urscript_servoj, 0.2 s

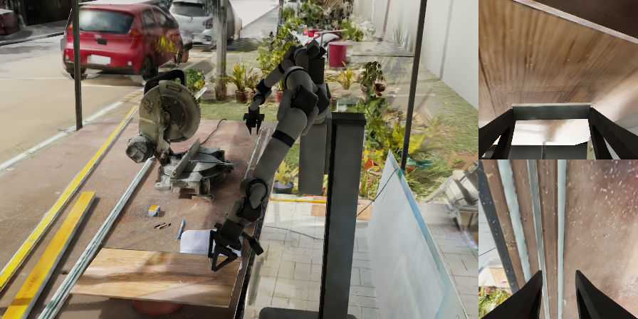R joints -70 78 -98 -64 -4 -19 -42, 271 -585 129, 0 -14 -99, 100 -1 1, 29. L joints -52 89 -91 -70 -83 -7 16, 249 620 117, 47 17 -87, -33 94 1, 65. Camera 12 1789 853, 13 -93 -34, -99 -14 0
servoj([-1.2208, 1.3683, -1.7102, -1.1207, -0.0645, -0.3384, -0.7335]) # right
rq_move(172) # right
servoj([-0.9162, 1.5500, -1.5948, -1.2174, -1.4420, -0.1148, 0.2810]) # left
rq_move(71) # left

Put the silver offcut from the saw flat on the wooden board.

rq_move(170) # right
servoj([-0.8955, 1.5330, -1.5856, -1.2000, -1.4347, -0.0971, 0.2907]) # left
rq_move(185) # left
